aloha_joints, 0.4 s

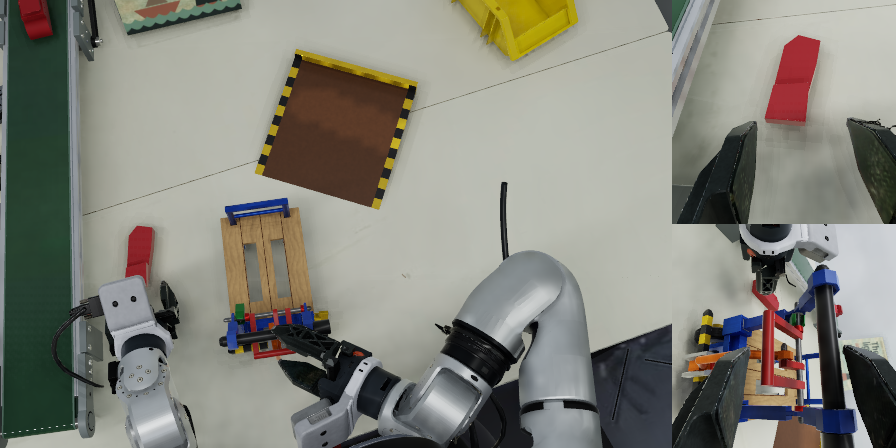R joints -83 -36 85 -55 69 65 -71, 229 42 151, 70 66 -29, 45 -9 89, 54. L joints -29 17 8 -19 -4 74 -9, 372 189 49, 81 -3 -59, -5 -100 -3, 51. Camera 78 37 947, 32 -11 -94, -33 -94 0
[-0.513, 0.298, 0.144, -0.324, -0.071, 1.292, -0.163, 0.62, -1.446, -0.635, 1.490, -0.965, 1.205, 1.141, -1.240, 0.66]

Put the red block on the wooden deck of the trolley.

[-0.540, 0.286, 0.139, -0.292, -0.060, 1.278, -0.144, 0.63, -1.449, -0.635, 1.495, -0.964, 1.208, 1.134, -1.243, 0.67]
